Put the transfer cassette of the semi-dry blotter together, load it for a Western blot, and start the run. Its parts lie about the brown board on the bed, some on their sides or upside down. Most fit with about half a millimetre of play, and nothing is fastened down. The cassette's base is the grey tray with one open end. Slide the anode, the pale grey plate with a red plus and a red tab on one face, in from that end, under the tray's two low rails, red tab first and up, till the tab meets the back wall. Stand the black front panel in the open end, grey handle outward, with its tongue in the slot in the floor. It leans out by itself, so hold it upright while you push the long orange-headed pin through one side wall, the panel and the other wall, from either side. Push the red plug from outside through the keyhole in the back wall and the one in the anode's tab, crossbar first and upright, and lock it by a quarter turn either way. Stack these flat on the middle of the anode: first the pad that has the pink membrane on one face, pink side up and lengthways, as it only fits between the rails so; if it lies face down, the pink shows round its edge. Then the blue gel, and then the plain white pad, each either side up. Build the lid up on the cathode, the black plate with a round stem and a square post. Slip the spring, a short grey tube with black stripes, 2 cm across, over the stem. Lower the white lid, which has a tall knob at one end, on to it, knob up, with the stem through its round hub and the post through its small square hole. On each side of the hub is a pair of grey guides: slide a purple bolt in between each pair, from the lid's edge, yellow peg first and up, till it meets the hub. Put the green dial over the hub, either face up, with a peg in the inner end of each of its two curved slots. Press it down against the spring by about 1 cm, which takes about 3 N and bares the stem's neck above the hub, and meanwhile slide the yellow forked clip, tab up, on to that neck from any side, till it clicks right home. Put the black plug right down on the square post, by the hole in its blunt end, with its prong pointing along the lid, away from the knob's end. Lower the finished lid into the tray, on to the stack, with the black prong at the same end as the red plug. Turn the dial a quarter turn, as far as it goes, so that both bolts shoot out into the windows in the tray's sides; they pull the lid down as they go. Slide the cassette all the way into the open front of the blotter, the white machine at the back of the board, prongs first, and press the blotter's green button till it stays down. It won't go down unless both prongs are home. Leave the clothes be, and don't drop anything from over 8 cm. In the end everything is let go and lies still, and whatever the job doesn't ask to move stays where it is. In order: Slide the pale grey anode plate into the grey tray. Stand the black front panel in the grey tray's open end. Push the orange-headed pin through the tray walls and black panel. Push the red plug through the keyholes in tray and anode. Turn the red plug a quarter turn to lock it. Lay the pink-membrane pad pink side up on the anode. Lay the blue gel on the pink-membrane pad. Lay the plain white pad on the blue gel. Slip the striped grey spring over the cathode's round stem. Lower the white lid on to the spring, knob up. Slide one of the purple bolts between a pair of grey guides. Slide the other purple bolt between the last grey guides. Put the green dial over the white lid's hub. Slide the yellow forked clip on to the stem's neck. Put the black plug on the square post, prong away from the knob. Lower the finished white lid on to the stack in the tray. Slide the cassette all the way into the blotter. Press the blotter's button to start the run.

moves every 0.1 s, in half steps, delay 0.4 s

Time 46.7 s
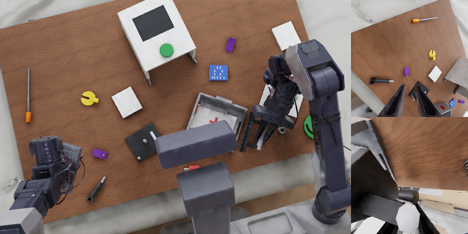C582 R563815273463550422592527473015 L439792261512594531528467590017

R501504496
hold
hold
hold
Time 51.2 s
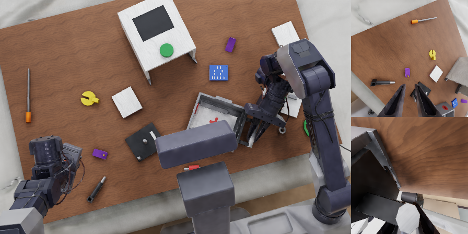C582 R558819275460548422591526469015 L438792261511595531530468590017

hold
hold
hold
R499498502
R501498502499500498490
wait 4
R502504501
R502508501
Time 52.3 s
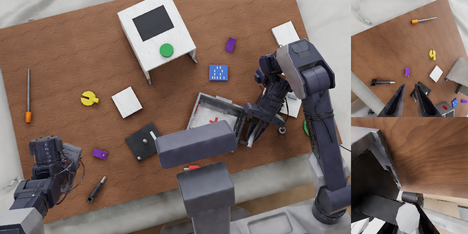C582 R557819276460548422591525468015 L438792261511595531530468590017

R502510501
R502510501
R500506500
R498502499
R496500501
hold
R496502501
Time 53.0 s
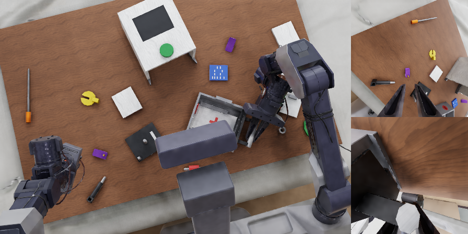C582 R557820276460548422591525469015 L438792261511595531530468590017

R496502501
R498504501
R498506501
R498508501
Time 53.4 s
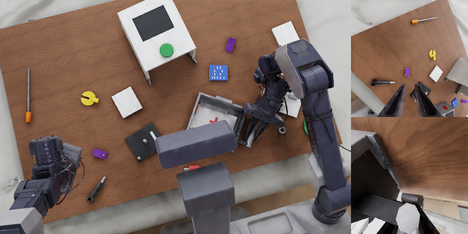C582 R557820276460548422592525469015 L438792261511595531530468590017

R500508500
R500504500
hold
hold
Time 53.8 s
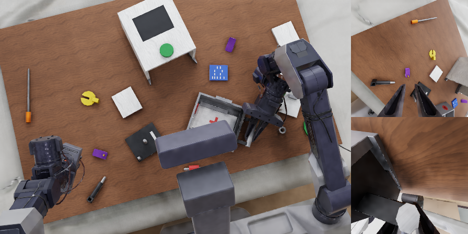C582 R556820276460548422592525469015 L438792261511595531530468590017

hold
L497500503499508504500
R498498499 L495502505500518506500
L484508514500526508500
L473514517499530512500
L457520528499532512515
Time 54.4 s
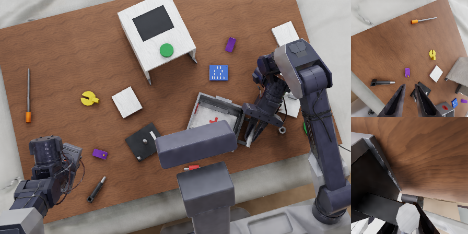C582 R556821276460548422592524469015 L438792261511595530531468589017

L448526532497532512515
L438532537497528512509
L438534537497526512500
L449528528496516507500
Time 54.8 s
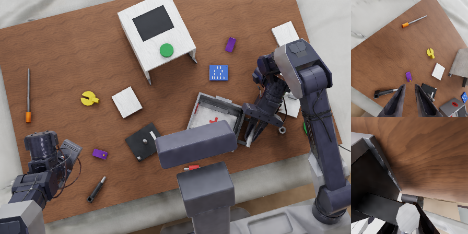C582 R556821276460548422592524469015 L434793264510595529552470580020

L452528526496516507500
L446530531498522508500
L447530534498520508500
L446534531496520507500
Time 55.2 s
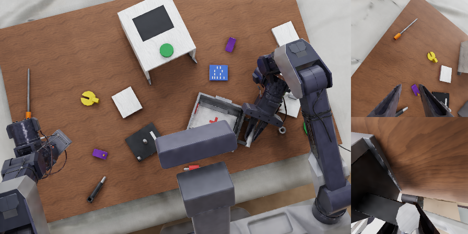C582 R556821276460548422592525469015 L424798271507596527571476566032

L445536535498524508500
L448534532498520508500
L449536530498520508500
L446538533497524510500
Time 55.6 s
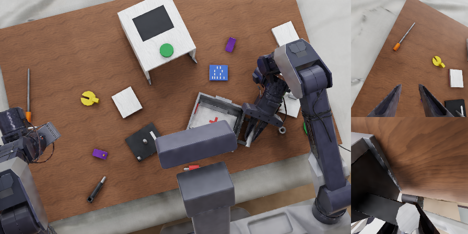C582 R556821276460548422592525468015 L414802278505597526582481554032

L453534527498520508500
L463534521497518505500
L468530518497520505500
L470528519498518508500
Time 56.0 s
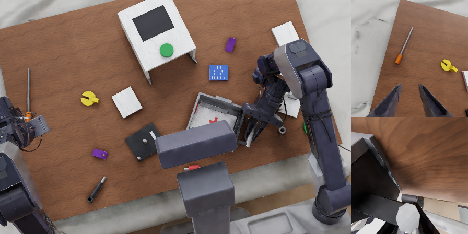C582 R556821276460548422592525468015 L403808286502597525593488536032

L476524512498512506500
L483520510499512504500
L485518508499512504500
L488516505499510504500
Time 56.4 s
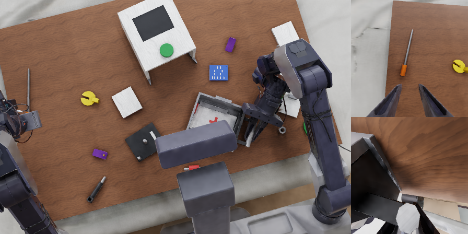C582 R556821276460548422592525468015 L397812290501597524597493524032

L488516505499510504500
L488512505499508504500
L492514506499510504500
L497516505500514506500
